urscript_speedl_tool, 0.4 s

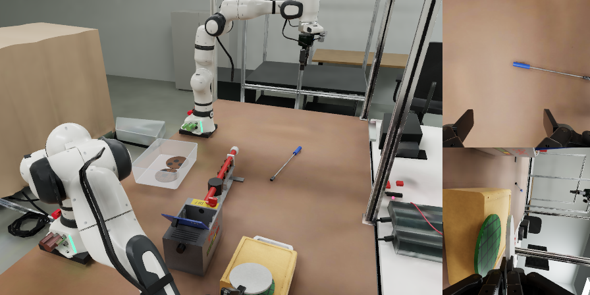R 54 756 579, 52 14 84, -3 -98 19, 7. L 427 406 1647, 2 100 0, -37 1 -93, 90. Camera 890, 0 47 88, 100 0 0

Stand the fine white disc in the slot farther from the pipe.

speedl(in_tool([0.011, 0.016, 0.010, 0.03, 0.07, -0.16]), a=5) # right
rq_move(255) # right
speedl(in_tool([0.000, 0.000, 0.000, 0.00, 0.00, 0.00]), a=5) # left
rq_move(0) # left
